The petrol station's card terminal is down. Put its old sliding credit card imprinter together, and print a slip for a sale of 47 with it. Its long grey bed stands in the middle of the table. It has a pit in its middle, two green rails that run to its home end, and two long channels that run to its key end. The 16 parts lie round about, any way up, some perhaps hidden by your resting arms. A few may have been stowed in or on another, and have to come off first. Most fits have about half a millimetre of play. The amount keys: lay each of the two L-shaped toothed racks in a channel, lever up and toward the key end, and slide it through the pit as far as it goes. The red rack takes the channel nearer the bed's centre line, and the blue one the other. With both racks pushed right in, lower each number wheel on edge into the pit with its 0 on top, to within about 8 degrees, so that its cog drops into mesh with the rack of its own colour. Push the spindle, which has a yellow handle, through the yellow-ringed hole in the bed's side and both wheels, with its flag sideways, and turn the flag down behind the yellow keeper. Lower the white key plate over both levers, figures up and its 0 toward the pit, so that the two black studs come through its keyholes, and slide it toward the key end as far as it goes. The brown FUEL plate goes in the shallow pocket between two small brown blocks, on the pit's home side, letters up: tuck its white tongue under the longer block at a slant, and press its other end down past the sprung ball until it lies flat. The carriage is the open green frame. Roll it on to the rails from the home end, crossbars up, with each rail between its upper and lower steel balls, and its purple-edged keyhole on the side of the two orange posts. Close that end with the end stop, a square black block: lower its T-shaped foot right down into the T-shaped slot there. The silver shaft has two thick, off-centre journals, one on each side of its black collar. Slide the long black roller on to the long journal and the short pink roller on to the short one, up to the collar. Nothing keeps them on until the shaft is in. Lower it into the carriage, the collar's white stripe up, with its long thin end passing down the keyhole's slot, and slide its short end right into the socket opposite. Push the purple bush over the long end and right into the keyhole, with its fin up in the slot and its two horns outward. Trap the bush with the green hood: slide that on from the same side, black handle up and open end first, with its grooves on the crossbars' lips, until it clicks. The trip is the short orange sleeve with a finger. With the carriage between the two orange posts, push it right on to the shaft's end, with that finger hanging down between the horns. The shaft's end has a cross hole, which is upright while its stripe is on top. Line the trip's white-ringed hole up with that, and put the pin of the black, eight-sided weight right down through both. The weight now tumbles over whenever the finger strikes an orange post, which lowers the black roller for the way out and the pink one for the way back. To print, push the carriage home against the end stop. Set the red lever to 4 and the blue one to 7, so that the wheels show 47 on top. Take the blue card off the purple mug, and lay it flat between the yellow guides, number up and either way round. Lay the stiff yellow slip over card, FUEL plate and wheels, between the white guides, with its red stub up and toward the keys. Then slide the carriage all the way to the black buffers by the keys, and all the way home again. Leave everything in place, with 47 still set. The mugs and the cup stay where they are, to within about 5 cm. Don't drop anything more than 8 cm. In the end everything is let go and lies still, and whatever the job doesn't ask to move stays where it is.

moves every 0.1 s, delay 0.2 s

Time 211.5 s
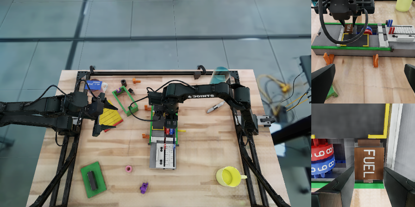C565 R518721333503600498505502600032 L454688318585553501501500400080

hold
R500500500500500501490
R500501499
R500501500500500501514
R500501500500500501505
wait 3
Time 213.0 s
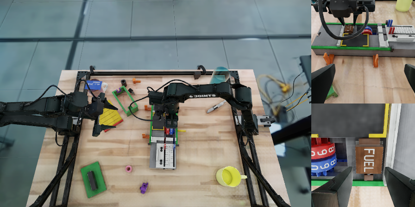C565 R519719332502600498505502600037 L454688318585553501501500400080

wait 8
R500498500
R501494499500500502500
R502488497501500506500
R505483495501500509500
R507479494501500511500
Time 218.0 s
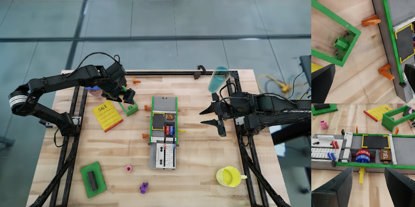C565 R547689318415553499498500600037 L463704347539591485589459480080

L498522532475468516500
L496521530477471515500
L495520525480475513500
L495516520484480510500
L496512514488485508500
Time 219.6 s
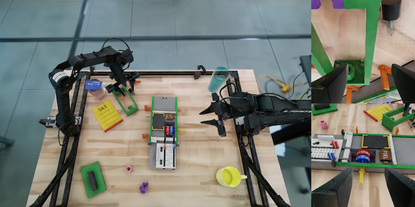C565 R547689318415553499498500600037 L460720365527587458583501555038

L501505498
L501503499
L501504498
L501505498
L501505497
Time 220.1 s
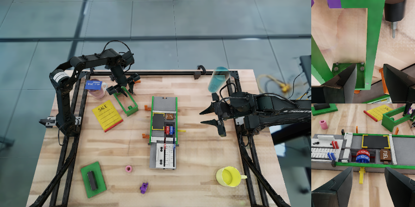C565 R547689318415553499498500600037 L461723364527587458583501555030

L502505498
L502505498
L501504498
L501504498
L501505497
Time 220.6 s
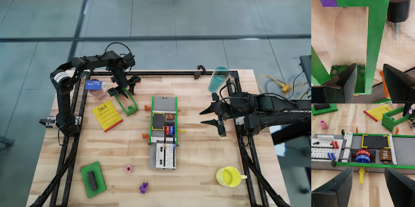C565 R547689318415553499498500600037 L461725363527587458583501555030

L502505498
L502505498
L501504498
L500502498500500500470
L500501499500500500470
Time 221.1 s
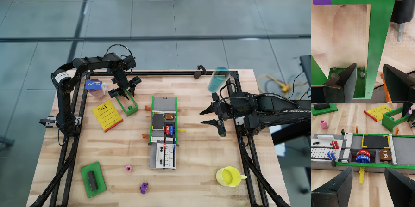C565 R547689318415553499498500600037 L462727362527587458583501555030

L500500500500500500481
L500500500500500500491
L500500500500500500491
L500500500500500500491
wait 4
L500486500
L500473500
L500455500
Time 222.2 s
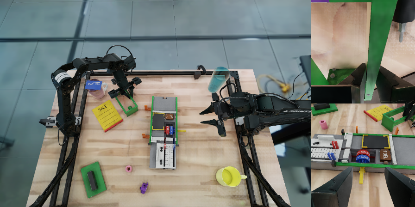C565 R547689318415553499498500600037 L462726362527587459583500555010

L499446499
L500444499
L499449499
L499471499
L500490499
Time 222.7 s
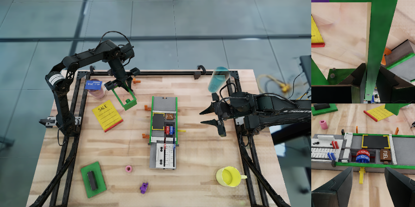C565 R547689318415553499498500600037 L463702362527587459583500556010

hold
hold
hold
hold
L501500502
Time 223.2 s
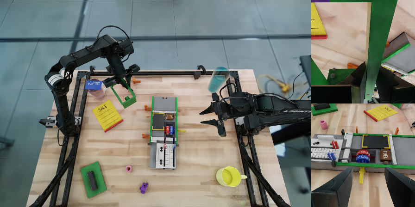C565 R547689318415553499498500600037 L463699362527587459583500556010

L505501505501496501491
L511502508501493502491
L516504511501489503491
L522504515502487502491
L526504517503484502491
L529504519503481502491
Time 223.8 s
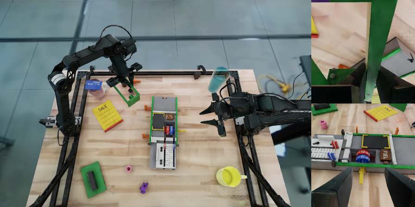C565 R547689318415553499498500600037 L468700367529589464575502566010

L532503520502479501491
L534502520502479500491
L535501519501478499491
L535501518500478498491
L535500517500478497491
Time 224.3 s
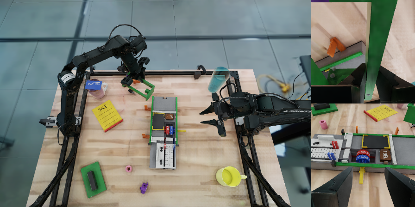C565 R547689318415553499498500600037 L484702376537591480547500588010

L533499515499480497491
L530498513499481496491
L526498510499484496491
L522498508498487496491
L516498505498490497491
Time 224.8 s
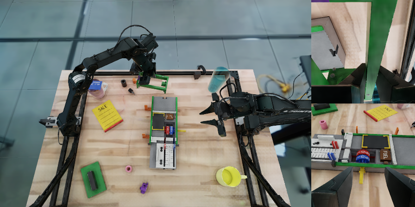C565 R547689318415553499498500600037 L500703383547588495514498599010

L509499504499494498491
L504499501
hold
hold
hold
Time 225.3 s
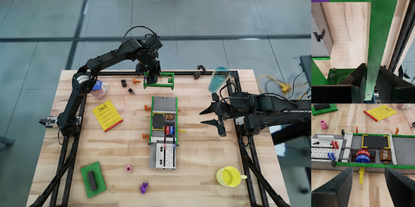C565 R547689318415553499498500600037 L504702385549587498504500600010

hold
L510515501
L527544500
L531553498
L517531497
L504507500
L499498502
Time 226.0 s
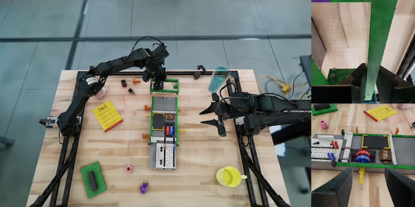C565 R547689318415553499498500600037 L513718384549587497505500600010

hold
hold
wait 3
L500500498
L500500496
L500501495499500499491
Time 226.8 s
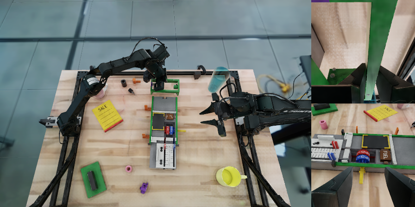C565 R547689318415553499498500600037 L512718384549587498505500600010

L500500495
L500500495
L500500495
L500499495
L500500495
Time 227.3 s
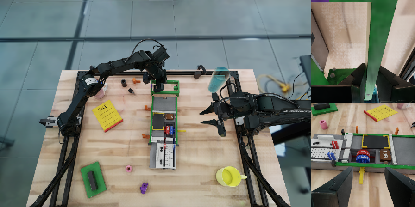C565 R547689318415553499498500600037 L512718382550587497505500600010

L500501495
L500501495
L500500495
L500500496
L499500495
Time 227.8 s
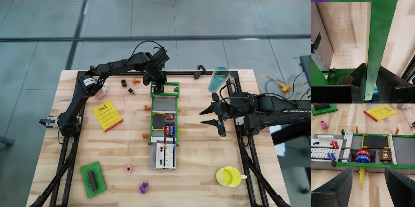C565 R547689318415553499498500600037 L512718379550587497505500600010

L499500495
L500500495
L500500495
L500500495
L499501494
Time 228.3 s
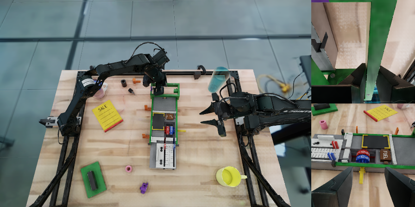C565 R547689318415553499498500600037 L512717377550587498505500600010

L500501494
L500501495
L499501495
L499501495
L500500495
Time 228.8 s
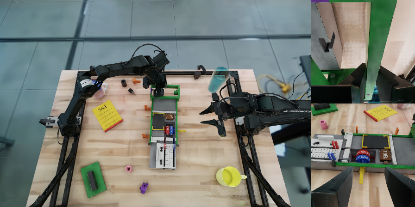C565 R547689318415553499498500600037 L512717374550586498505500600010

L500501495
L500501497
L499501497
L500501496
L500500495499500500491
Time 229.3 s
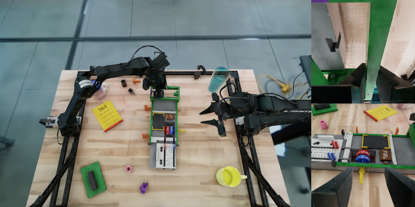C565 R547689318415553499498500600037 L512717373550586498505500600010

L499501494
L499501495
L499501495
L500500495
L500500495
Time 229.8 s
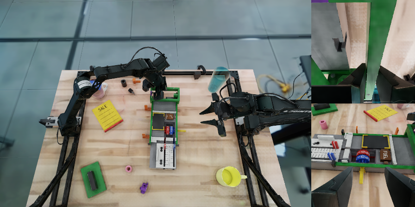C565 R547689318415553499498500600037 L512717370550586497505501600010

L499501495
L500500495
L500501495
L499501495
L499500494
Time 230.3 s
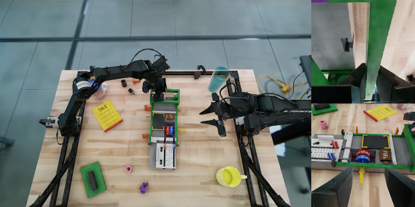C565 R547689318415553499498500600037 L512717368550587497505501600010

L500501495
L500501495
L499500495
L499500495
L500500495
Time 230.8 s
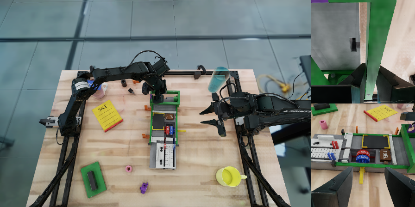C565 R547689318415553499498500600037 L512717365550586497505501600010

L500501495
L500500496
hold
hold
hold
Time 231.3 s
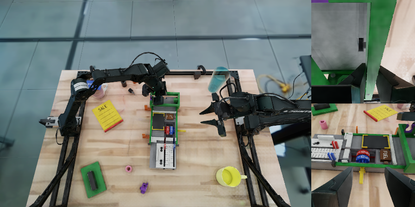C565 R547689318415553499498500600037 L512717363550587497505501600010

hold
L499501494500500500514
L499500488
L499500485
L499501485499500500492
L499502486499500501490
L499501487500500501493
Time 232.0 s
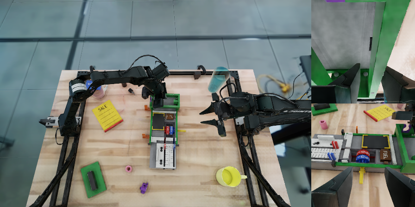C565 R547689318415553499498500600037 L511717358550586497505501600019

L499501488
L499501491
L500501493
L500501491
L499501491
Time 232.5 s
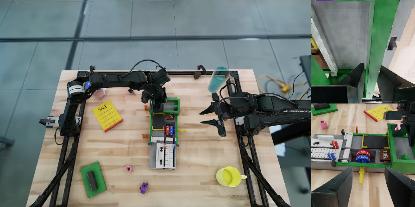C565 R547689318415553499498500600037 L511717353550587497505501600013

L499501492
L499501494
L500500493
L500501493
L500501495
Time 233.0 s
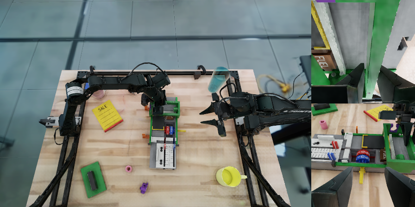C565 R547689318415553499498500600037 L511717349550587497505501600013

L500501496
L499501495
L499501495
L500500495
L500501495
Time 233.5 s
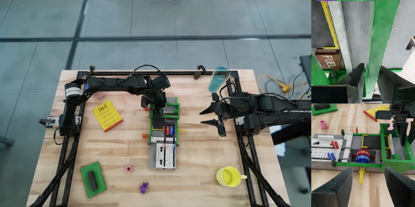C565 R547689318415553499498500600037 L511717346550587497505501600013

L500501495
L499501495
L499501495
L500501496
L500501498
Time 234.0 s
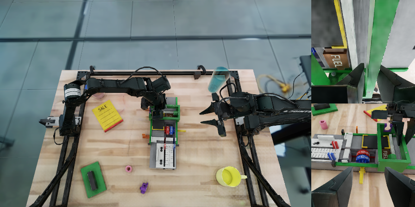C565 R547689318415553499498500600037 L511717344550587497505501600013

hold
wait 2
L500501500500500500506
L500501500500500500506
L500501500500500500505
hold
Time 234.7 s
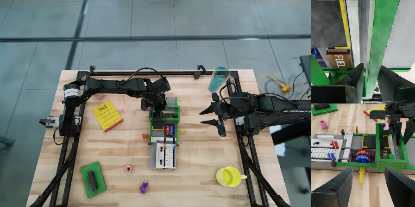C565 R547689318415553499498500600037 L511717343550587497505501600017

hold
hold
L499489500
L499478500
L500479500500500500540
L501485500500500500540
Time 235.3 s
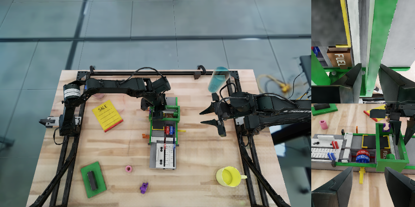C565 R547689318415553499498500600037 L511713343550587497505501600019

L500493500500500500540
L500498500500500500531
L500500500500500500519
L501500500500500499508
hold
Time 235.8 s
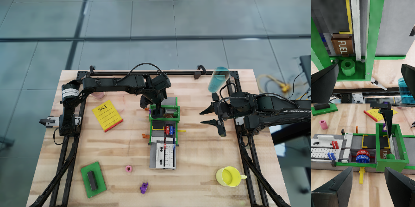C565 R547689318415553499498500600037 L511710343550587497505501600079

hold
hold
hold
L494488499
L488478497
L491484498512519500500
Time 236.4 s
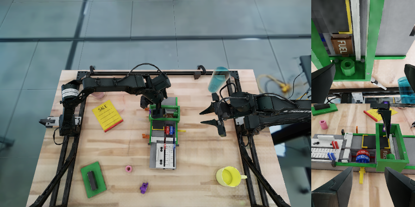C565 R547689318415553499498500600037 L510709343550586497505501600080

L497495499523538499500
L500501501529547498500
L500501500529547498500
L500501500529546498500
L500500500529547498500
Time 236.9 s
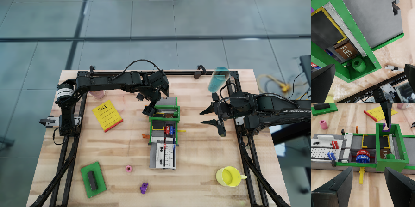C565 R547689318415553499498500600037 L508704343550586497557470577080

L499501500529547498500
L500500500529546498500
L500501500517528499500
L500501501505509500500
hold
